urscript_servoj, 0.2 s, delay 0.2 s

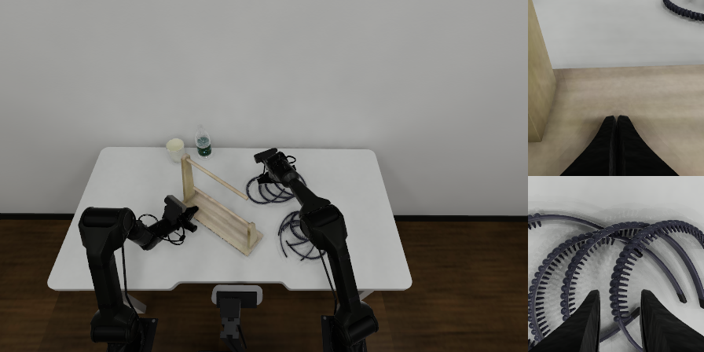R joints 26 137 -117 -16 57 10, 518 -122 64, 34 -6 -94, 32 -93 18, 26. L joints 2 125 -40 39 -57 -6, 412 183 21, 71 -55 -44, -61 -79 0, 0. Camera -104 -50 982, 57 -2 -82, -1 -100 2
servoj([0.4604, 2.3994, -2.0455, -0.2713, 0.9962, 0.1677]) # right
rq_move(187) # right
servoj([0.0265, 2.1734, -0.7054, 0.6877, -1.0004, -0.1044]) # left
rq_move(255) # left

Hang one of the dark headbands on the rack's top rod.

servoj([0.4544, 2.4481, -2.0243, -0.2857, 0.9169, 0.1987]) # right
rq_move(190) # right
servoj([0.0332, 2.1853, -0.6979, 0.6865, -0.9637, -0.1095]) # left
